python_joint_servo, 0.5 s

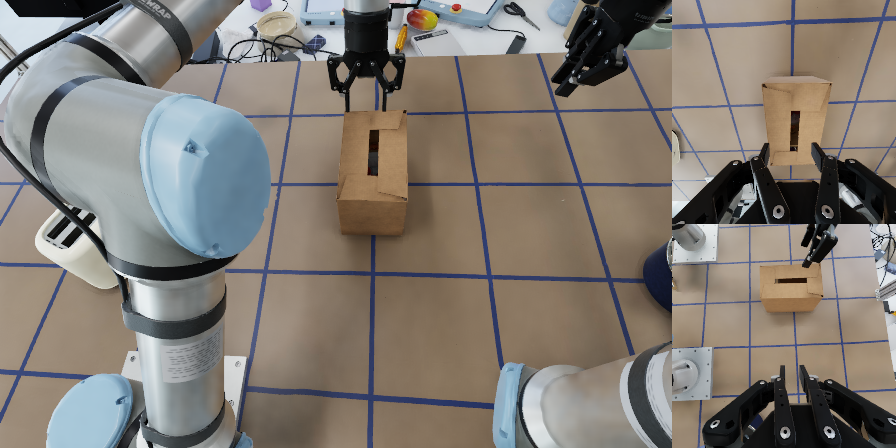R joints 76 -91 91 -87 -75 -103, 506 -298 340, 0 25 -97, 100 -3 -1, 26. L joints -109 -124 -57 -105 85 -17, 568 15 239, -31 1 -95, -2 -100 0, 67. Camera 1 -2 775, 49 10 -87, 6 -100 -8
right.servo_j([1.321, -1.596, 1.595, -1.521, -1.315, -1.799])
right.gripper.move(0.026)
left.servo_j([-1.901, -2.173, -1.002, -1.826, 1.482, -0.298])
left.gripper.move(0.067)

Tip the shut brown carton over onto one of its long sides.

right.servo_j([1.321, -1.596, 1.595, -1.522, -1.315, -1.798])
left.servo_j([-1.934, -2.215, -0.955, -1.827, 1.471, -0.330])
left.gripper.move(0.066)
